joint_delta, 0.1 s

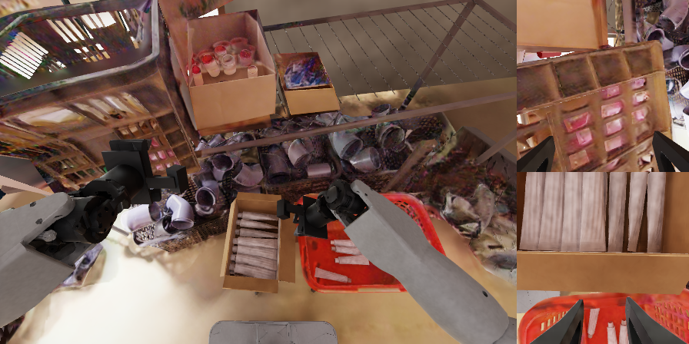R joints -7 -32 36 112 35 -45 78, 401 -50 735, 0 39 -92, 100 -7 -3, 33. L joints -20 72 -2 -141 -22 47 29, 456 281 985, 82 -7 -56, -57 -4 -82, 78. Torso joints -345. Base. Head 0 58. Camera 163 60 1422, 52 0 -85, 0 -100 0

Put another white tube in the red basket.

R488546538500529458488501 B500500500
